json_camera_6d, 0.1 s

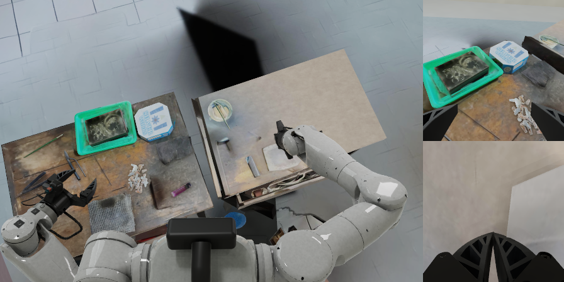R 258 -3 1302, -11 -2 99, 32 95 5, 0. L -421 118 1068, 34 -54 77, 92 35 -16, 90. Camera 1246, -1 -31 -95
{"right": {"position": [0.258, -0.003, 1.302], "rotation": [0.940, -0.325, 0.102, 0.321, 0.946, 0.053], "gripper": 0.000}, "left": {"position": [-0.421, 0.118, 1.068], "rotation": [0.180, -0.766, -0.617, 0.924, 0.347, -0.162], "gripper": 0.090}}

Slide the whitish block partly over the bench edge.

{"right": {"position": [0.265, 0.016, 1.298], "rotation": [0.939, -0.329, 0.098, 0.326, 0.944, 0.052], "gripper": 0.000}, "left": {"position": [-0.421, 0.118, 1.068], "rotation": [0.180, -0.766, -0.617, 0.924, 0.347, -0.162], "gripper": 0.090}}
